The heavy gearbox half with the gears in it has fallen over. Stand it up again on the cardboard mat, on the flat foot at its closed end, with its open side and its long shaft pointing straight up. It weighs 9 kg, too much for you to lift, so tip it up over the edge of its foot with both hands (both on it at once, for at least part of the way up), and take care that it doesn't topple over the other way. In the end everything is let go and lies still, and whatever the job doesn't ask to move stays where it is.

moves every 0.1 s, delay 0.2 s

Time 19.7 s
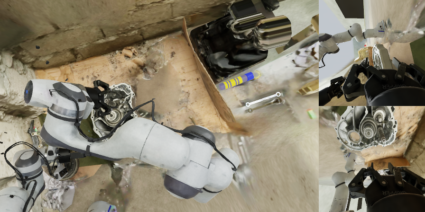C583 R461735286556583504494499600057e527676231 L433777231599515508484599503088e405671167

R510518485497497503500 L509480487493498501500
R508518486497497503500 L509481487493498501500
R506518487497497503500 L510483488493498501500
R503519488497497503500 L510485488493498501500
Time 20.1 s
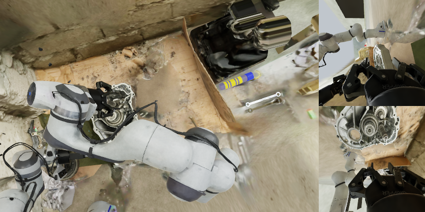C583 R464735285556583504494499600057e529675230 L433775230599515508485599503088e406670165

R501520489497497503500 L510487488493498501500
R500521489497497503500 L510487489493498501500
R500520489496497503500 L509488489493498501500
R502518490497498502500 L508488491494498502500
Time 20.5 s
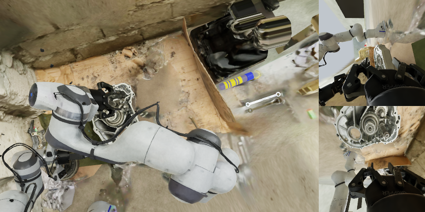C583 R464735285555583504493499600057e531674229 L433775230599515508485599502088e408670164

R504516492 L505489494496499502500
R505514494 L502490498498499502500
R504512496 L500492501
R502509497 L499496503
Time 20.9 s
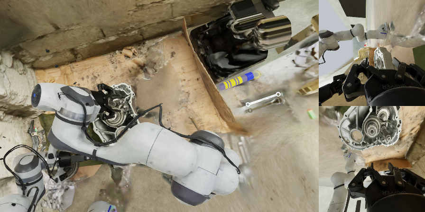C583 R464738283552585503492501600057e532673228 L436773227598516508485599496088e410668161

R500504499 L499499504
L499501503
R498499501 L499502503
R498498502 L499502503
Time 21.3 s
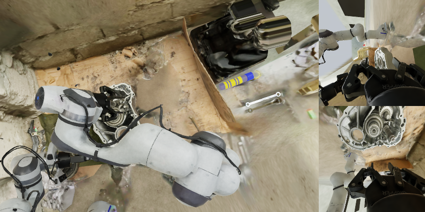C583 R465740282554584503491502600057e533672227 L436771227598517508483598497088e412668159

R498498501 L499502503
R498498501 L499502503
R497498501 L499502503
R498499501 L499502503
R498499501 L499502503
L499502503
L499501503
L499501503
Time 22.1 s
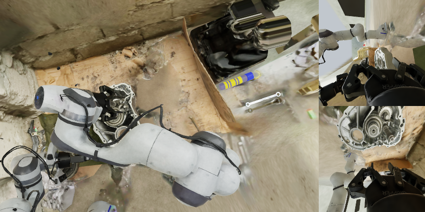C583 R465740282553585503491502600057e533672227 L436772227598517508483599496088e412668159

L499500503
L500499502
hold
hold
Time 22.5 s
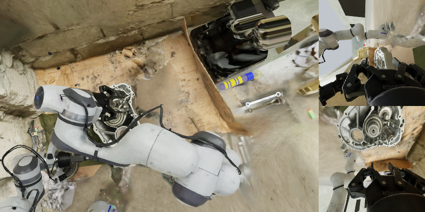C583 R465740282553585503491501600057e533672227 L435772227598517508484599496088e411668160

hold
hold
hold
hold
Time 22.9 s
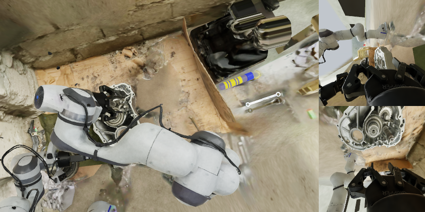C583 R464740282553584503491502600057e533673228 L435772228598516508484599497088e411668160

hold
hold
hold
hold
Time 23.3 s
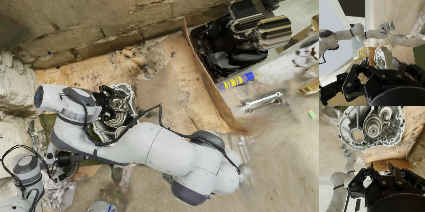C583 R464740282554584503492502600057e532673228 L435772228598516508484599497088e411668160

hold
hold
hold
hold
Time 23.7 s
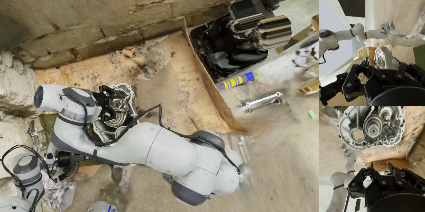C583 R464740282554584503492502600057e532673228 L435772228598516508484599497088e411668160

hold
hold
hold
hold
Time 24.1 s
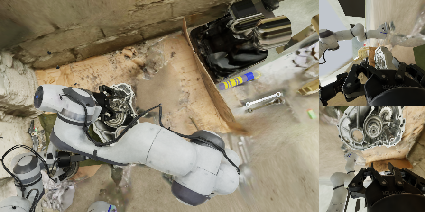C583 R464740282554584503492502600057e532673228 L435772228598516508484599497088e411668160

hold
hold
hold
hold
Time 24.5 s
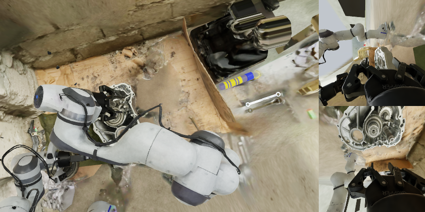C583 R464740282554584503492502600057e532673228 L435772228598516508484599497088e411668160

done
